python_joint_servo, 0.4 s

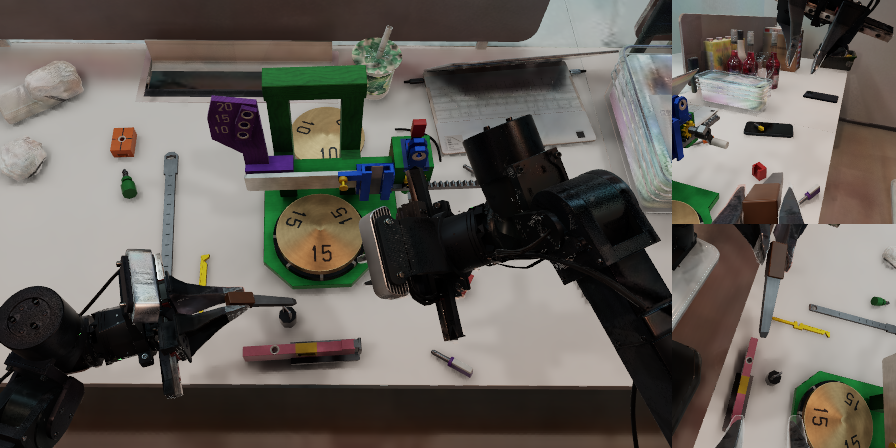R joints 30 96 108 -74 -43 -73, 259 -22 322, -6 76 -65, 92 29 26, 20. L joints -7 45 25 20 58 -4, 223 125 281, 40 -92 0, -91 -40 12, 14. Camera 17 -5 862, 48 4 -88, 11 -99 1
right.servo_j([0.531, 1.669, 1.889, -1.296, -0.743, -1.266])
right.gripper.move(0.020)
left.servo_j([-0.128, 0.787, 0.436, 0.350, 1.020, -0.072])
left.gripper.move(0.014)

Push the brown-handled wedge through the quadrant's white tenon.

right.servo_j([0.536, 1.657, 1.902, -1.319, -0.727, -1.258])
right.gripper.move(0.021)
left.servo_j([0.106, 0.963, 0.382, 0.628, 1.163, -0.708])
left.gripper.move(0.000)
